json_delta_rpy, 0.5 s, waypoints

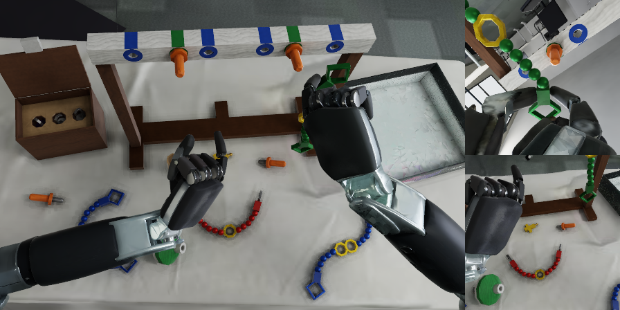R 443 -152 352, 99 -3 -10, 9 79 61, 13, tips 9 21 126, 9 67 142, -2 35 87, -18 32 83, -36 29 82. L 409 12 244, 98 -10 17, -19 -76 62, 47, tips -7 3 126, -6 78 145, 4 34 85, 21 31 80, 37 31 78. Camera 154 1 757, 40 -7 -91, -1 -100 7

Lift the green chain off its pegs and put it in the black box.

{"right": {"position": {"x": 45.4, "y": -119.0, "z": -14.7}, "rotation": {"roll": -14.4, "pitch": 5.7, "yaw": -15.6}, "grip": 0.00, "thumb": {"thumb_x": 0.0, "thumb_y": -0.3, "thumb_z": 0.0}, "index": {"index_x": 0.0, "index_y": 0.7, "index_z": 0.1}}, "left": {"position": {"x": -20.8, "y": 59.9, "z": 30.4}, "rotation": {"roll": 26.2, "pitch": 11.7, "yaw": -0.2}, "grip": 0.41, "thumb": {"thumb_x": 0.0, "thumb_y": 0.4, "thumb_z": 0.0}, "index": {"index_x": 0.4, "index_y": -2.9, "index_z": 0.0}}}
